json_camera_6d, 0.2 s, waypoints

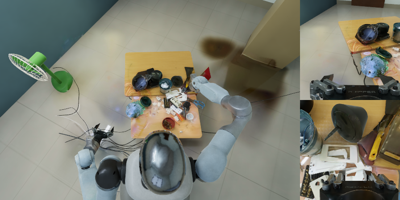R 296 -70 1393, -17 17 97, 97 -12 19, 40. L -306 177 1138, 19 -49 85, 97 21 -10, 104. Camera 1358, 0 -40 -92
{"right": {"position": [0.296, -0.070, 1.393], "rotation": [-0.151, -0.977, 0.147, 0.974, -0.122, 0.190], "gripper": 0.040}, "left": {"position": [-0.306, 0.177, 1.138], "rotation": [0.128, -0.846, -0.518, 0.974, 0.207, -0.096], "gripper": 0.104}}

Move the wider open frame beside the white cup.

{"right": {"position": [0.297, -0.074, 1.398], "rotation": [-0.147, -0.975, 0.164, 0.977, -0.118, 0.177], "gripper": 0.039}, "left": {"position": [-0.306, 0.177, 1.138], "rotation": [0.128, -0.846, -0.518, 0.974, 0.207, -0.096], "gripper": 0.104}}
